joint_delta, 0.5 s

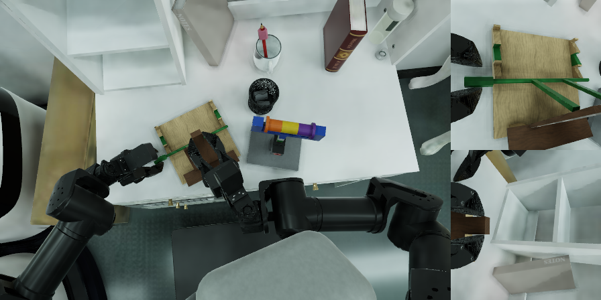R joints -35 -31 79 -126 -55 17 -63, 404 89 194, 84 39 -37, 42 -91 -2, 28. L joints 0 54 -22 -120 0 43 -45, 396 226 37, 30 -42 -86, -92 -35 -15, 30. Camera 201 41 1003, 20 -2 -98, -10 -99 0

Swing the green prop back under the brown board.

R498506500510496502506493 L491498507509473479508499
